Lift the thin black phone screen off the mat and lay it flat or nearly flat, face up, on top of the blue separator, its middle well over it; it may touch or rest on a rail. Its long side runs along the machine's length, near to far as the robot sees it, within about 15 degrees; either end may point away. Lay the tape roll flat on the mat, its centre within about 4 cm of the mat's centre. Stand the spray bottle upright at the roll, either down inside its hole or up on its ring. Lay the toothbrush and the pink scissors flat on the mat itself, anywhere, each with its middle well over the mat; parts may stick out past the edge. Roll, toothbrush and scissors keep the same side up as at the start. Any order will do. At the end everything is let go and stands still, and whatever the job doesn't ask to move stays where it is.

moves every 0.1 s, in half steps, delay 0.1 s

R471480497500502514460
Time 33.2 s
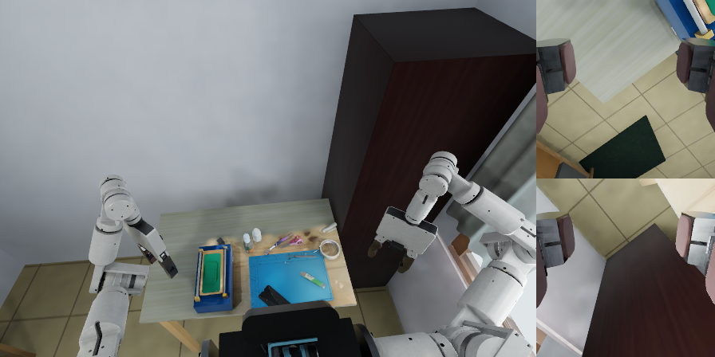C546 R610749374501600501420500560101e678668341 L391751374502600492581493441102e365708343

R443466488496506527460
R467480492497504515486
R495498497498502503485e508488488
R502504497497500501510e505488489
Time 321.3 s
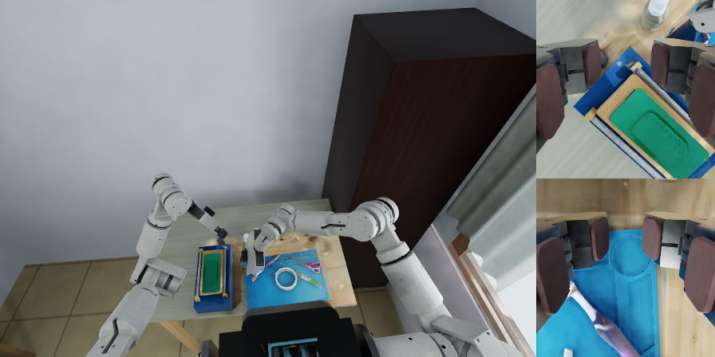C546 R465806399469594517497481598041e563656357 L442752413520596522573500431058e394714351

hold
hold
hold
hold
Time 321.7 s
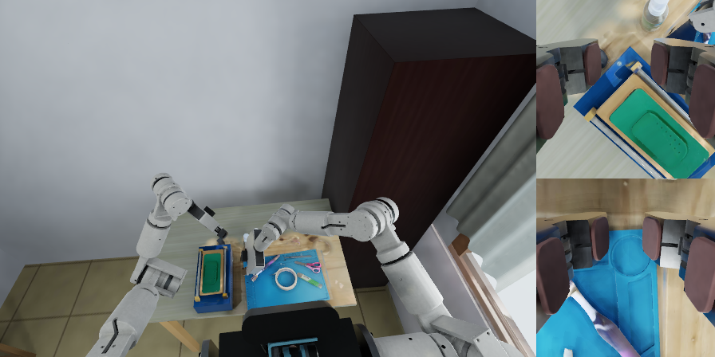C546 R465806399469594517497481598041e563656357 L442752413520596522573500431058e394714351

hold
hold
hold
hold
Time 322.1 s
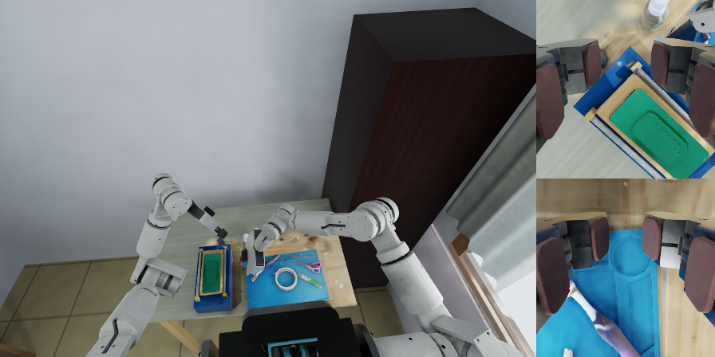C546 R465806399469594517497481598041e563656357 L442752413520596522573500431058e394714351

hold
hold
hold
hold
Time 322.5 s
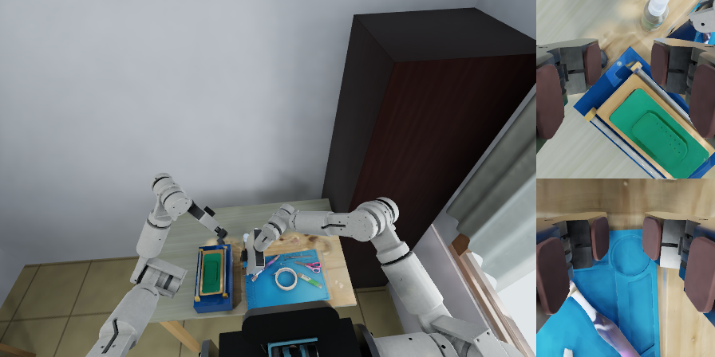C546 R465806399469594517497481598041e563656357 L442752413520596522573500431057e394714351

hold
hold
hold
hold
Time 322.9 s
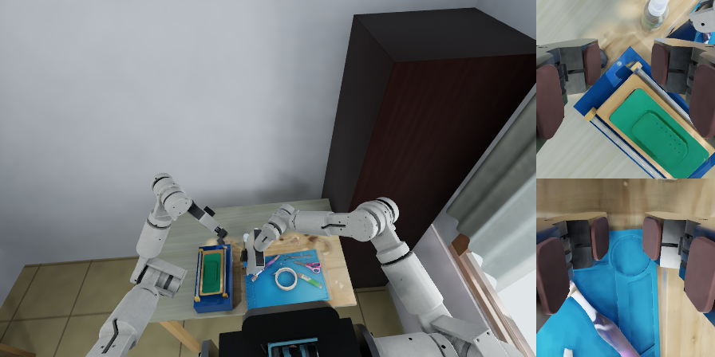C546 R465806399469594517497481598041e563656357 L442752413520596522573500431057e394714351

hold
hold
hold
hold
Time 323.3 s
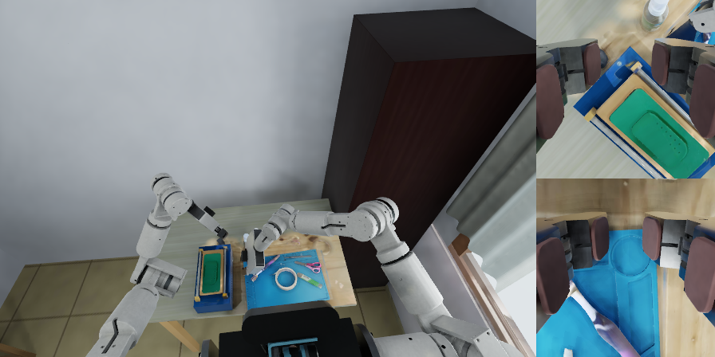C546 R465806399469594517497481598041e563656357 L442752413520596522573500431057e394714351

hold
hold
hold
hold
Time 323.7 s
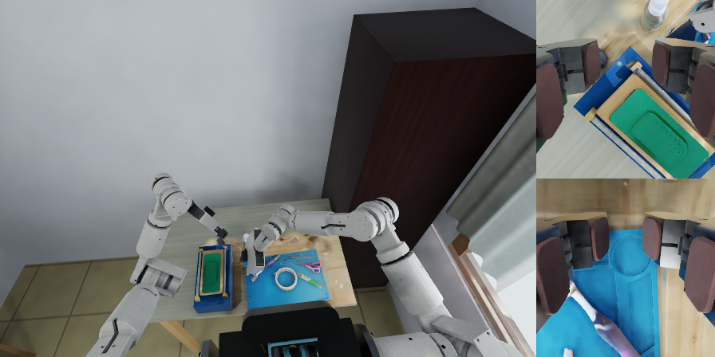C546 R465806399469594517497481598041e563656357 L442752413520596522573500431058e394714351

hold
hold
hold
hold
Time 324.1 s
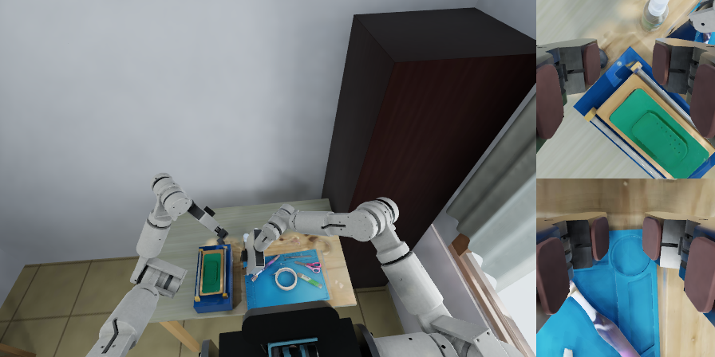C546 R465806399469594517497481598041e563656357 L442752413520596522573500431058e394714351

hold
hold
hold
hold
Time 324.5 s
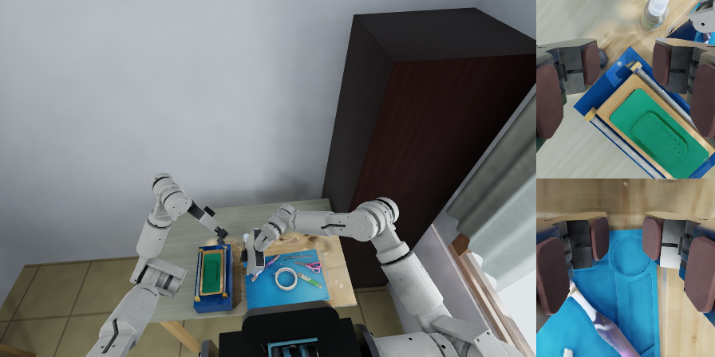C546 R465806399469594517497481598041e563656357 L442752413520596522573500431058e394714351

hold
hold
hold
hold
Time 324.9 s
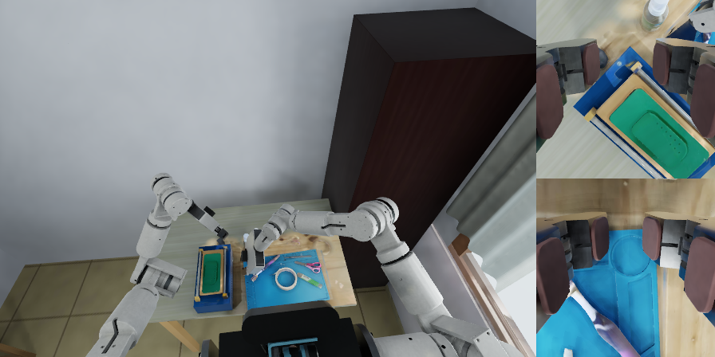C546 R465806399469594517497481598041e563656357 L442752413520596522573500431058e394714351

hold
hold
hold
hold
